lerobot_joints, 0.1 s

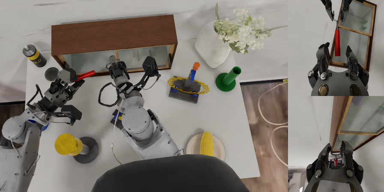R joints -70 -105 55 -96 -14 39 -14, 534 80 241, 94 26 -23, -17 -22 -96, 35. L joints 80 -56 -84 -91 131 -5 42, 498 212 216, 68 -73 5, -17 -22 -96, 51. Camera 188 12 975, 28 -3 -96, -9 -100 0
{"right_j1.pos": -70.5, "right_j2.pos": -105.0, "right_j3.pos": 55.2, "right_j4.pos": -96.2, "right_j5.pos": -13.7, "right_j6.pos": 39.1, "right_j7.pos": -14.3, "right_grip.pos": 29, "left_j1.pos": 80.0, "left_j2.pos": -55.9, "left_j3.pos": -83.8, "left_j4.pos": -90.7, "left_j5.pos": 131.1, "left_j6.pos": -5.5, "left_j7.pos": 41.9, "left_grip.pos": 42}

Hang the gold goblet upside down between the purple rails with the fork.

{"right_j1.pos": -70.5, "right_j2.pos": -105.0, "right_j3.pos": 55.2, "right_j4.pos": -96.2, "right_j5.pos": -13.7, "right_j6.pos": 39.1, "right_j7.pos": -14.3, "right_grip.pos": 0, "left_j1.pos": 79.6, "left_j2.pos": -56.4, "left_j3.pos": -83.1, "left_j4.pos": -91.7, "left_j5.pos": 131.7, "left_j6.pos": -6.1, "left_j7.pos": 40.6, "left_grip.pos": 41}
